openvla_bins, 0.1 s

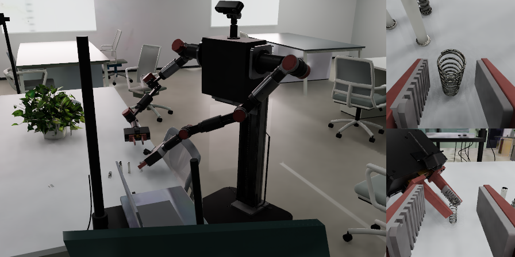R -289 75 1999, 22 39 -89, -97 8 -21, 34. L -261 185 1915, -74 54 39, 25 -33 91, 30. Base. Camera 868, 0 -94 -34

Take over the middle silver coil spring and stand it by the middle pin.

128 128 128 128 128 128 125 128 124 124 127 128 129 109 128 128 128
